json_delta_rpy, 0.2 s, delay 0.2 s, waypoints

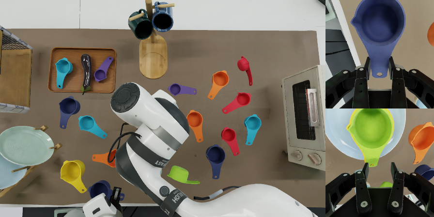R 453 -8 100, -20 -22 -96, 10 -97 21, 50. L 188 183 60, 4 16 -99, 96 -26 0, 34. Camera 461 -5 753, 11 0 -99, 0 -100 0

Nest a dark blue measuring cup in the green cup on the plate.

{"right": {"position": {"x": -26.2, "y": -76.9, "z": 19.8}, "rotation": {"roll": 1.0, "pitch": 0.2, "yaw": 0.5}}, "left": {"position": {"x": 45.6, "y": -33.7, "z": 53.7}, "rotation": {"roll": -0.9, "pitch": 0.1, "yaw": -15.0}, "grip": 0.00}}
